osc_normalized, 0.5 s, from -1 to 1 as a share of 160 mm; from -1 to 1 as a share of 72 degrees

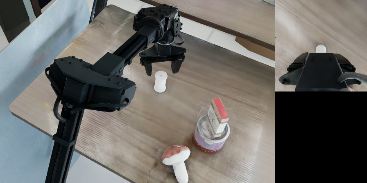R 434 11 73, 0 0 -100, 60 -80 0, 50. Camera 2 -165 625, 51 28 -81, 48 -88 0

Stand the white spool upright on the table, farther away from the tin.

[0.004, -0.012, -0.179, 0.000, -0.006, -0.003, -0.73]
